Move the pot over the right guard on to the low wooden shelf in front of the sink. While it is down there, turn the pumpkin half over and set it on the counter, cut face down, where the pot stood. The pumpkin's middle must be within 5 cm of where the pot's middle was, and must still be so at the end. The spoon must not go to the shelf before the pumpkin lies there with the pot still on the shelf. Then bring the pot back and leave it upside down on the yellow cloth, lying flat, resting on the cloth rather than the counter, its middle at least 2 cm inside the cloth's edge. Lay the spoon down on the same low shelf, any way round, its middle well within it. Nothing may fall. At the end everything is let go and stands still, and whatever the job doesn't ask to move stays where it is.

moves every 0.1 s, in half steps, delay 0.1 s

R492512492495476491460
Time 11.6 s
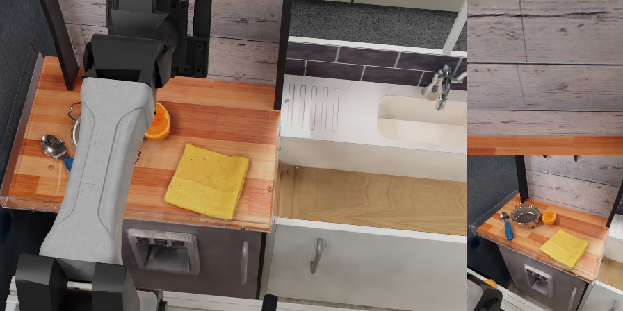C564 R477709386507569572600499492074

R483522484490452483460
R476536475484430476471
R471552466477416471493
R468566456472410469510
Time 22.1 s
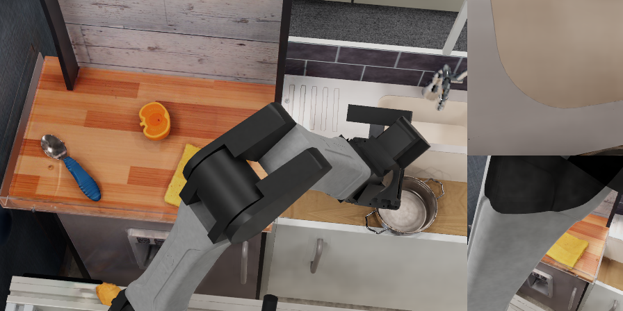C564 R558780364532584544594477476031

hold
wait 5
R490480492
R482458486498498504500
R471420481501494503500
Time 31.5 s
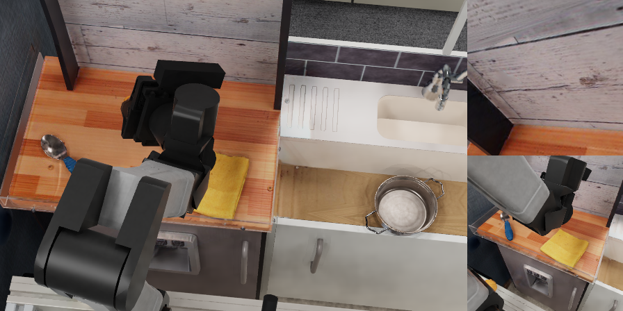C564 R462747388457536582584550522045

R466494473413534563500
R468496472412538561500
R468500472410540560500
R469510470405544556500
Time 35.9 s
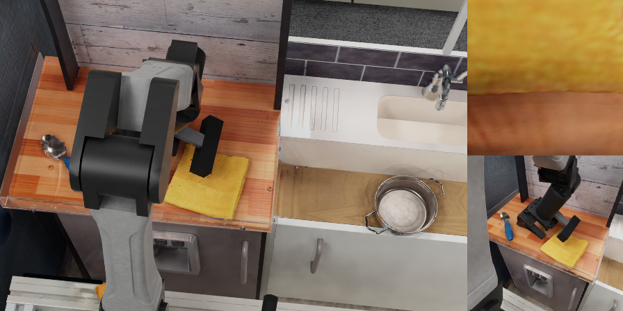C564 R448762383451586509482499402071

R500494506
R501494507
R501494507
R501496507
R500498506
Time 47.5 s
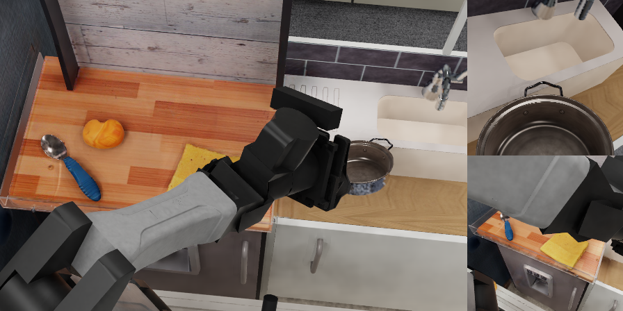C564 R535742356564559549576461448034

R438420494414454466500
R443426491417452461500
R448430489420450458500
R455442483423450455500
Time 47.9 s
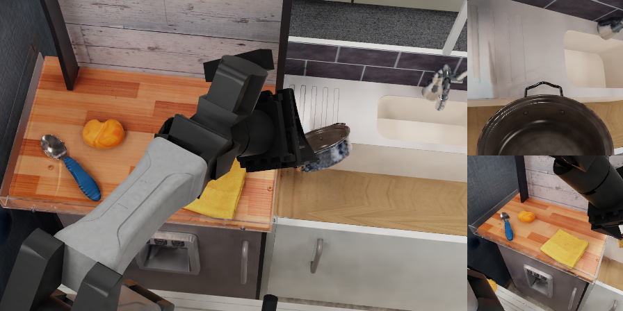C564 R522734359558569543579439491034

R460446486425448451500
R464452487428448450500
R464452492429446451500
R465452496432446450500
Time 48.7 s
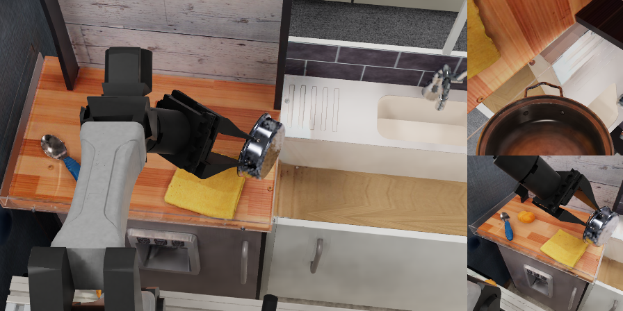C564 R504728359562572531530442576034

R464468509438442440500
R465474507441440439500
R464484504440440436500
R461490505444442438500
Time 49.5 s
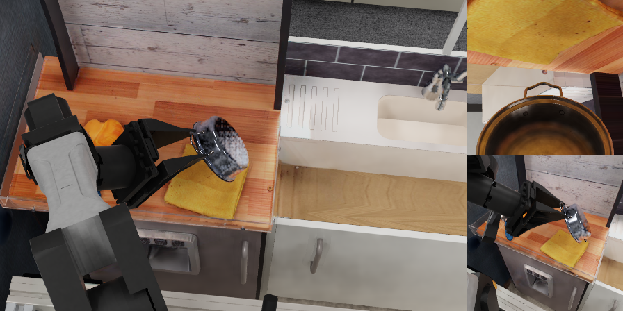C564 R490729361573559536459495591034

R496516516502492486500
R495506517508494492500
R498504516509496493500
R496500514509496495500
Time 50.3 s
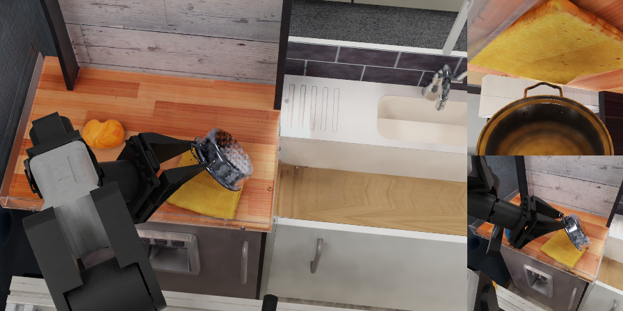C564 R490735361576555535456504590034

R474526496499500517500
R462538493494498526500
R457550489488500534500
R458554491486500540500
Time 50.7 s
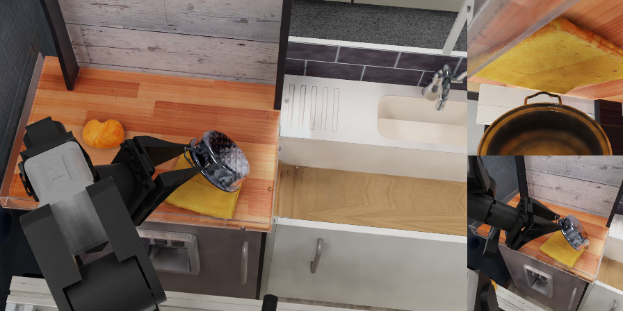C564 R487737360573558535454504589034

R457556493485500541500
R458556498487500542500
R457556499487498542500
R462552502488498538500
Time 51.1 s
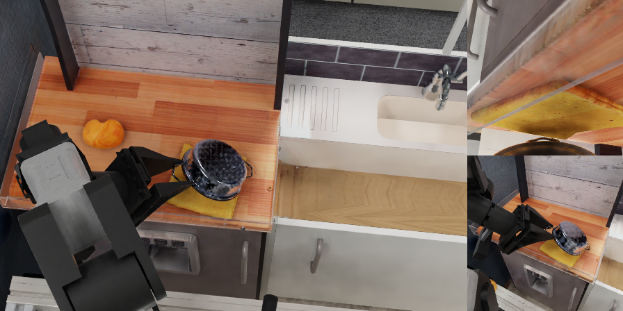C564 R484744357564571529455504589034

R468546504490498535500
R475534509496498526500
R480524511499498519500
R482516512500498515500
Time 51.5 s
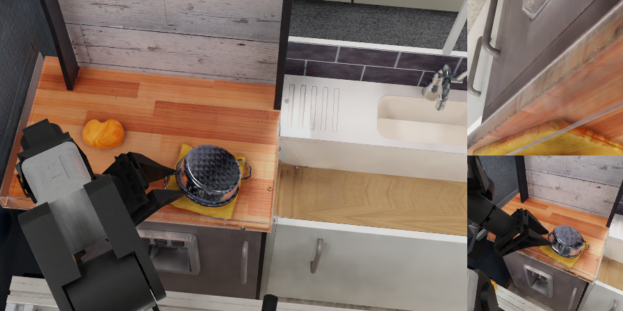C564 R481749356556579525455504589034

R485514511502498512500
R486512512502498512516
R486510512502498510516
R491506511503498508512
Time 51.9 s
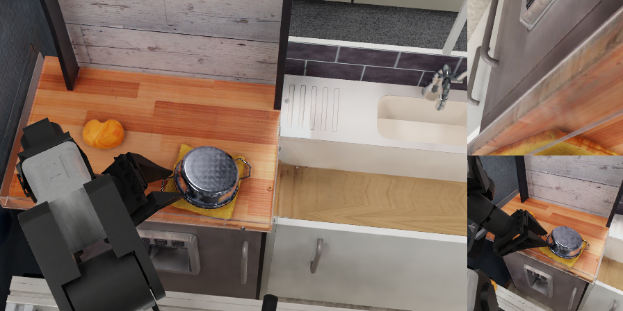C564 R480750356553581524454503589046

R496502509
R500498506
hold
hold
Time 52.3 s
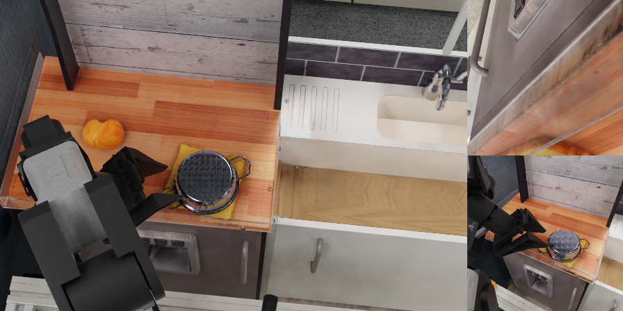C564 R479751357550583525454501589050

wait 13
R502474486498504499500
R501450472494508500500
R486420472501516513500
R472402478507526525500
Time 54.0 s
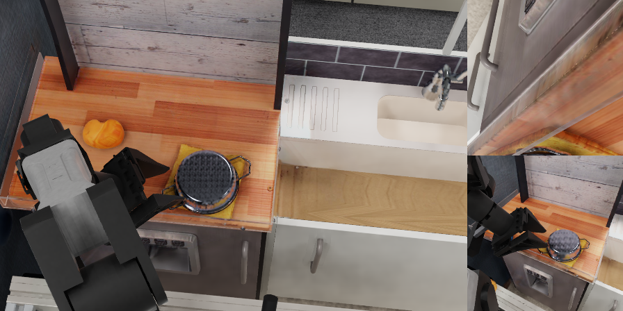C564 R480748356551583523456503590050

R458428482513542547495
R455464479511554561500
R455496473508562568500
R455506473507566572500
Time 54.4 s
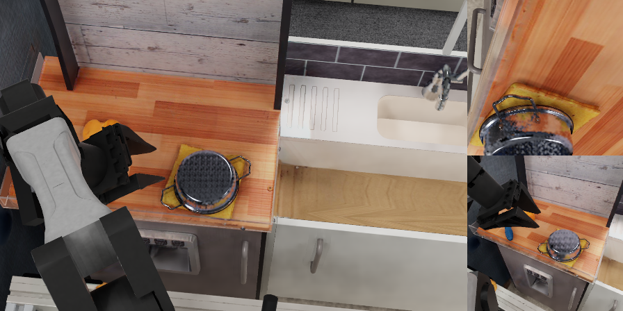C564 R474736357539589525473485595044

R453504478510568576500
R448500485512568576500
R444496488513568577500
R440494492515568578500
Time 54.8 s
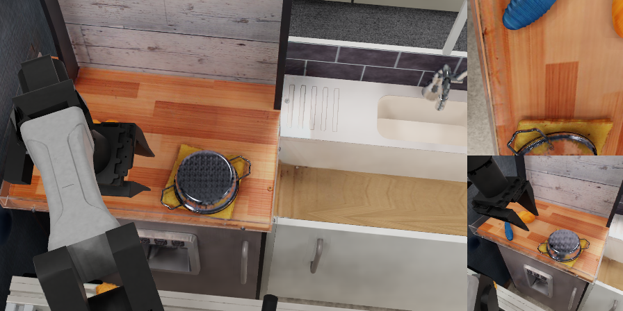C564 R471736354518596520513477597045

R436492497517568579500
R431488504519568579500
R415494506517566579500
R402500501513562577500
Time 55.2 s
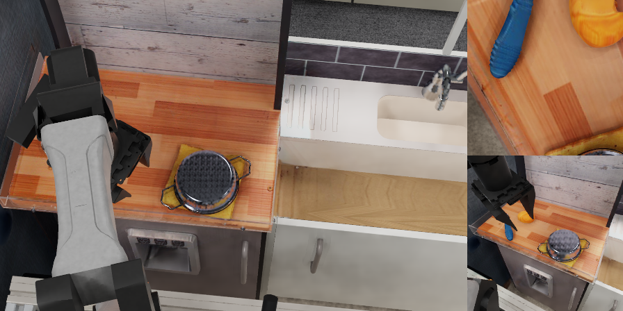C564 R466736352496597525552481583045

R409510495506546563500
R425516488501532550500
R446510495501518535500
R459504500501510524500
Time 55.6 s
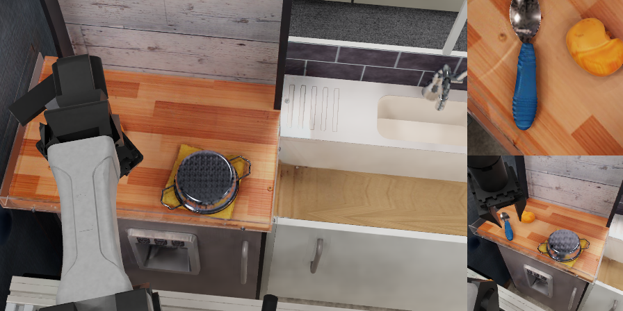C564 R457738350479593532574493567045

R468498504503504519500
R474496506503500514500
R476498505504498512500
R479498504504498510500
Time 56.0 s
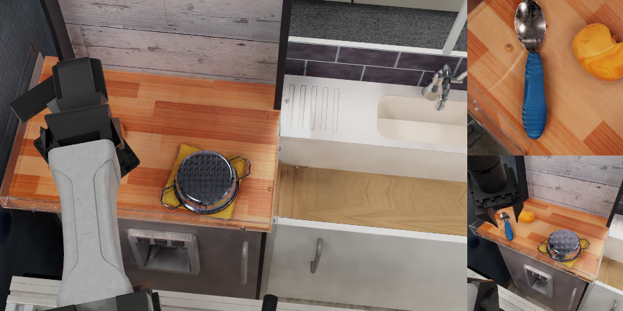C564 R455738350476591533577497564045

R481498503502498510500
R487500499502498505500
R494500500
hold
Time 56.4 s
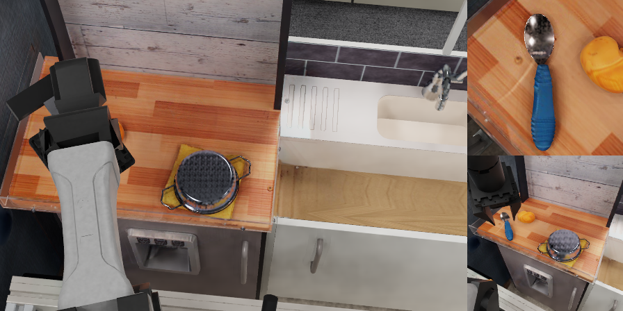C564 R453738351472590534576499565045

hold
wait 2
R486508524507500505500
R470516550516500509500
R449530576522498516500
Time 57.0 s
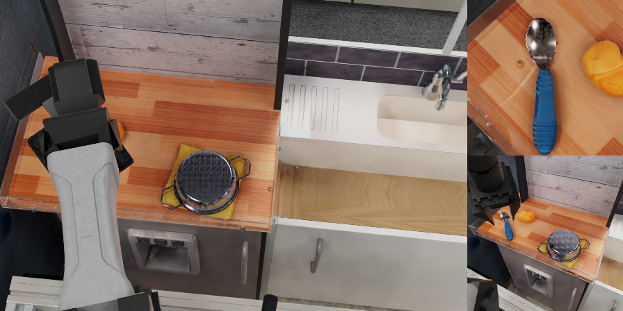C564 R452738352471589535576499565045

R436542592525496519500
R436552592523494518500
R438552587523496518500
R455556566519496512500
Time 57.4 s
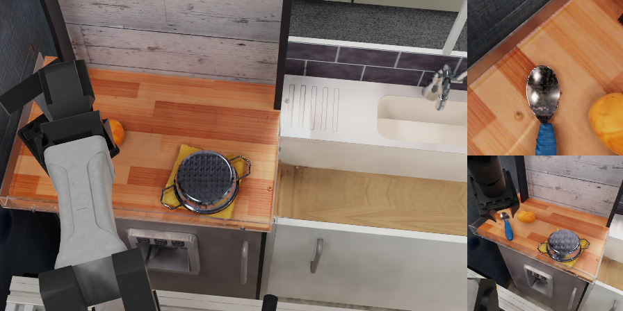C564 R444746361464584541574499567045

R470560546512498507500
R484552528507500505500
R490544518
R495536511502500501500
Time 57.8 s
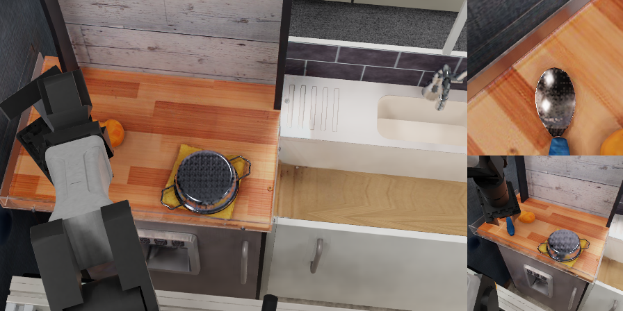C564 R440756366461581544574499568045

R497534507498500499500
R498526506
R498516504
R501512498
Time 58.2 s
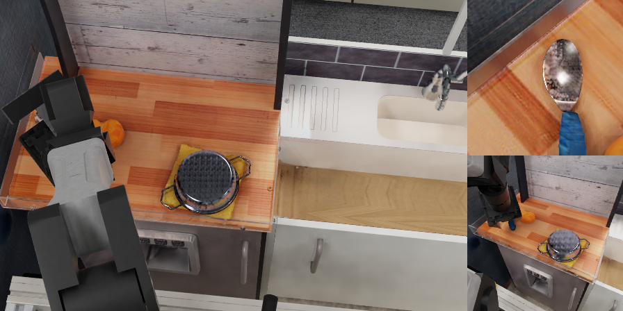C564 R440760367460580545574499568045

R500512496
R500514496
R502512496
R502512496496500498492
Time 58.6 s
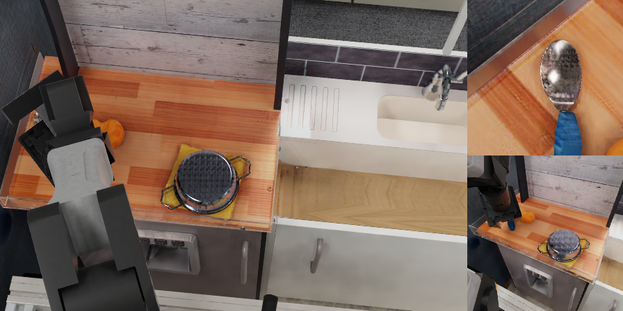C564 R439760367460580545573499568045

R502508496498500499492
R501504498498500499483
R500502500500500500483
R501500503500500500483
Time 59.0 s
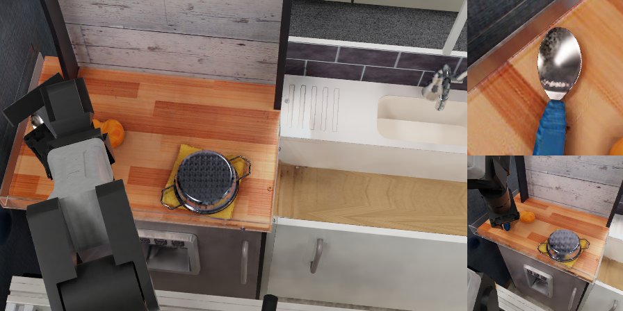C564 R440761366460581543573499568026

R501498503500500500486
R501498503500500500492
R501498503500500500487
R501498503500500500492
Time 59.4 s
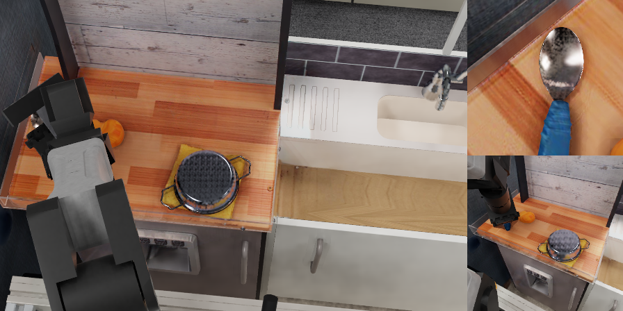C564 R440761366460581543573500568020

R501498503500500500492
R501498503500500500492
hold
hold
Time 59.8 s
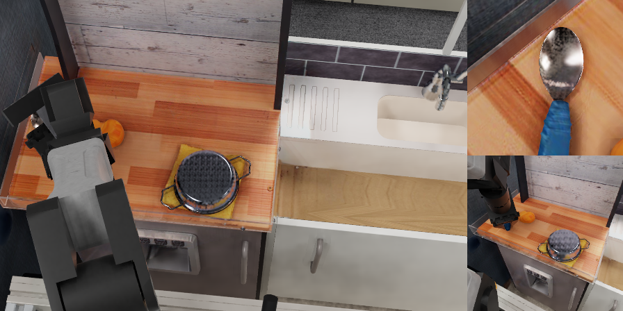C564 R440761366460581543573500568020

hold
R502476494496500498490
R507454488493500497490
R520416493494512498490
R532386502500522500490
R570394503502552501490
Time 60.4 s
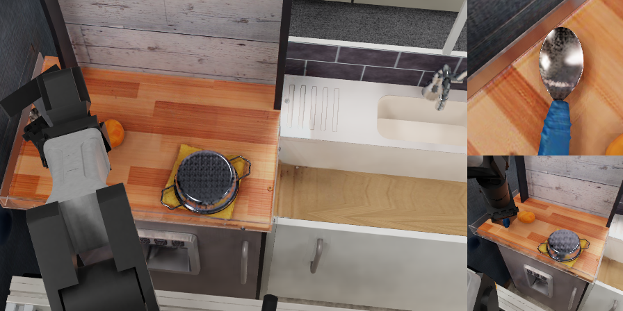C564 R440755367461582541574501567020

R606422496500576500490
R634462480493594497490
R642482472489600495490
R640486471489600495490
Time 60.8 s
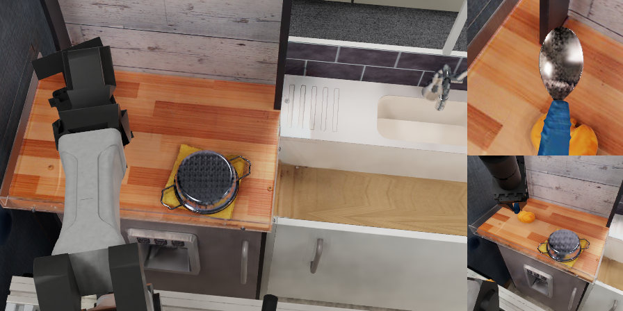C564 R453742369475580555592502539020

R640484471491600496490
R643482473495600496490
R646476476498600495490
R654472479503600493490
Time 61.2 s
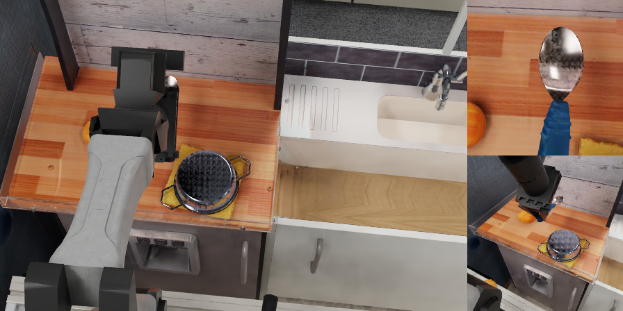C564 R473743367503584555600503491020

R657472481503598493490
R665484478503596493490
R667496474501592492490
R668500472502586490490
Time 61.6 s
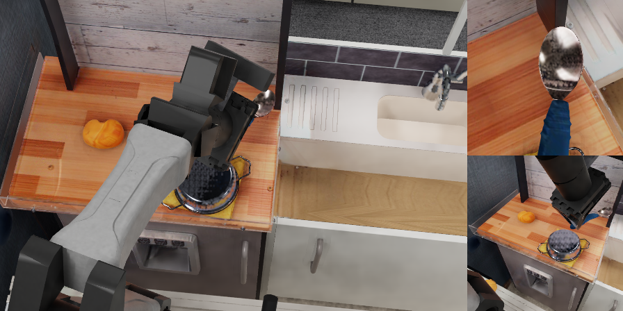C564 R497741365529584546583502444020

R672496478507582488490
R677492487511578485490
R681492491514578482490
R668520503513568479490
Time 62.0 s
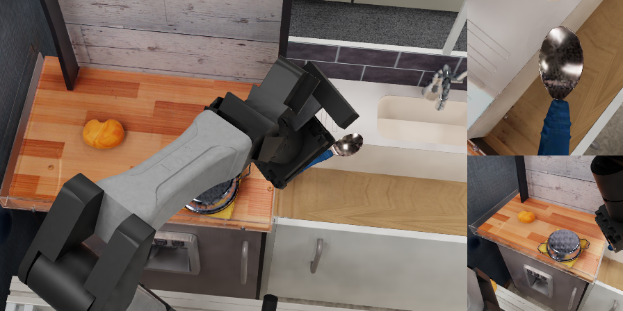C564 R522745360545585528553500415020

R653548512513558479490
R615580520510542480490
R590594524510530482490
R563584526510520482490
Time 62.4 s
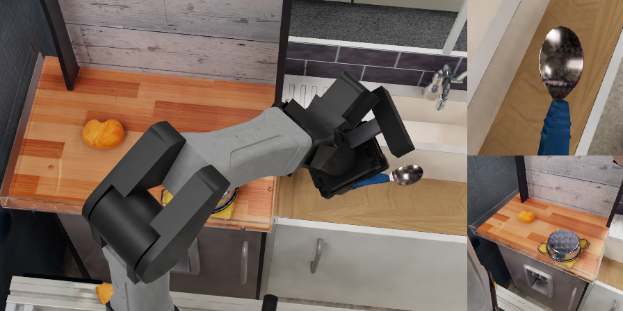C564 R541758361552584516530500405020

R545578521506516485490
R530570512505512487490
R521564511503510488490
R516548504502508490490
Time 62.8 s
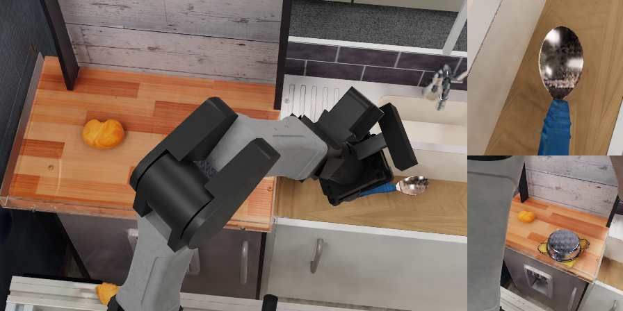C564 R546772365554583515526501403020

R513536501500508489490
R510524498499506491490
R507522494499506493490
R503516493499506493490
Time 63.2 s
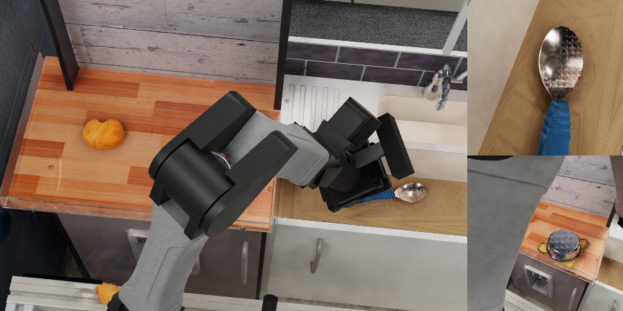C564 R547779365555582515525501403020

R501510492499506493490
R502504490498506495490
R503502493498506495490
R503502493498506495490
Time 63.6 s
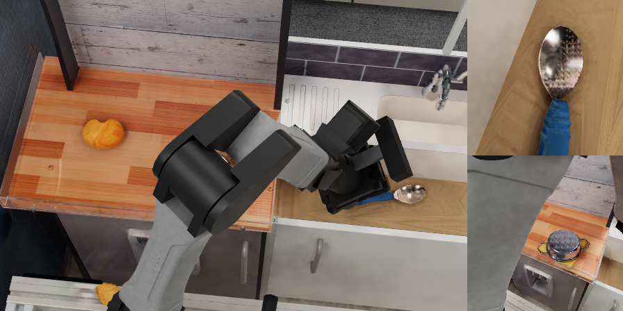C564 R547781365555582515525501403020

R503502493498506495490
R503502493498504495515
R500502494497504497515
R500502496499502497512
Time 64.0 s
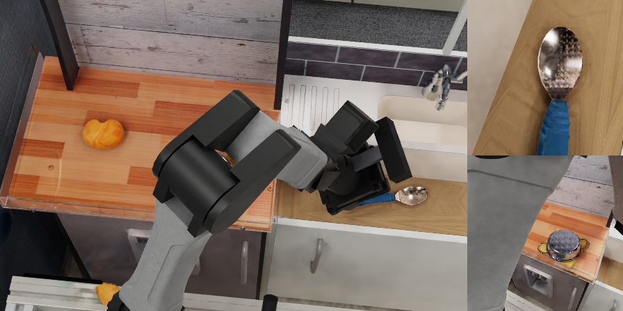C564 R547781365557581513523500403029

hold
hold
hold
hold
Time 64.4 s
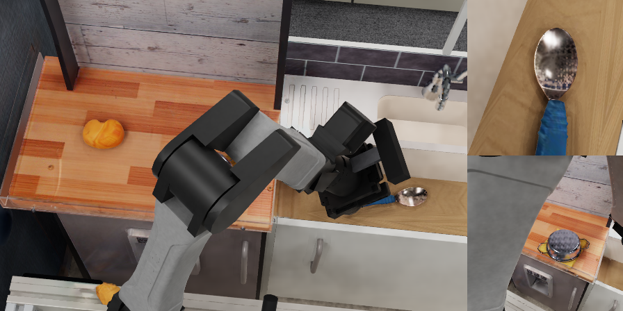C564 R547781364558581513522500402033

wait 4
R495482496497500503500
R489466491495498507500
R486440486495498507500
R489412485496498505500
R498374484
R503352482
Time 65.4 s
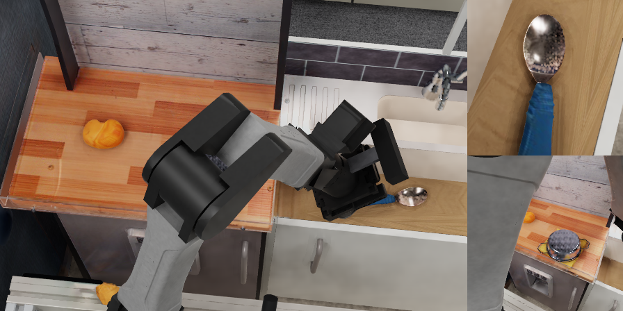C564 R544776361555583510522497402033

R503356482
R502370479500498500500
R500402478499498502500
R498426480499496502500
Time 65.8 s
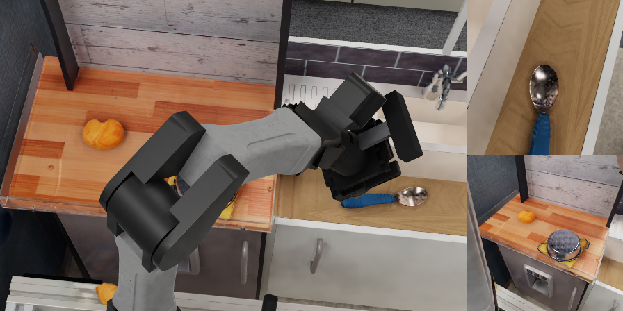C564 R547757362559580512521500402033

R494450482
R496460490
R498464495
R501464498
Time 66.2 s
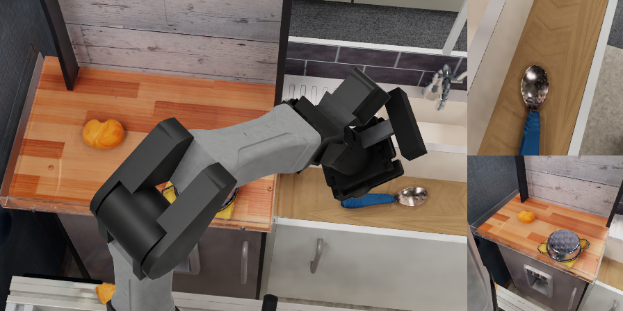C564 R546754359557581511521498402033

R502462501504496500500
R504462502505496498500
R504466502505496498500
R501478503
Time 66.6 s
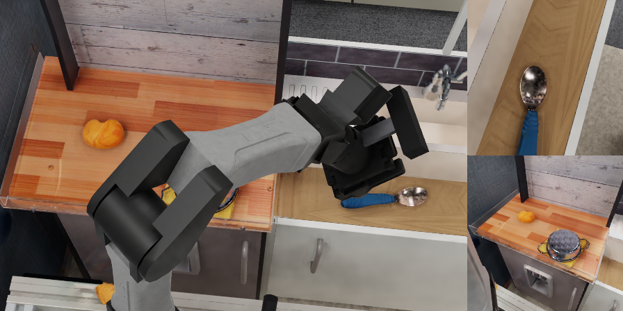C564 R546751359558581511522498402033

R497494501
R496504500
R496506498
R500506500
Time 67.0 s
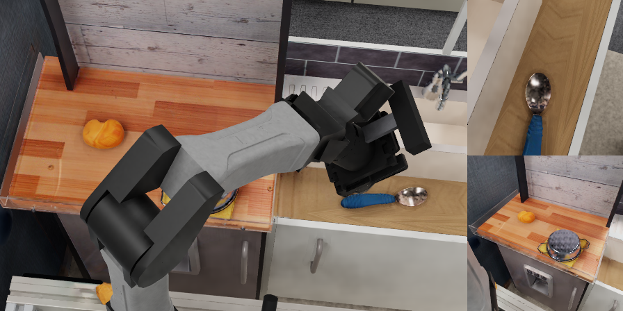C564 R546748359558581513523500403033

R502504501
R502504501
hold
hold
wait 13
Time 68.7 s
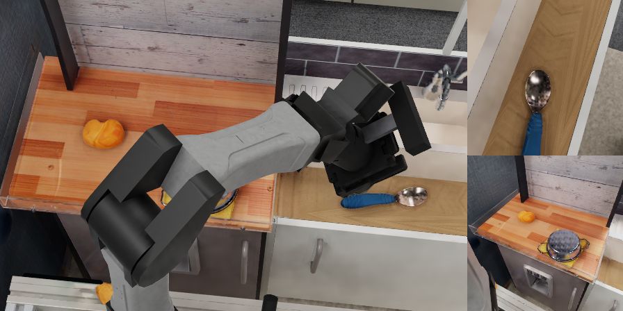C564 R546749359557581513523499403033

hold
hold
hold
hold
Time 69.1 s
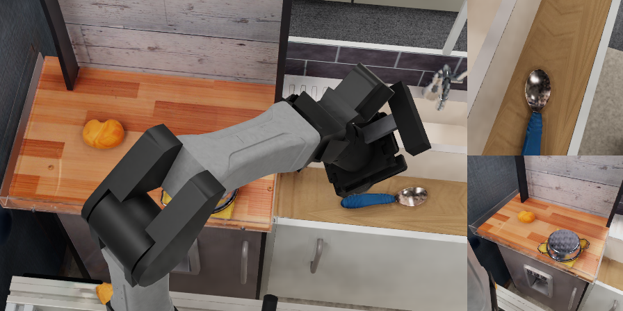C564 R546749359557581513523499403033

done
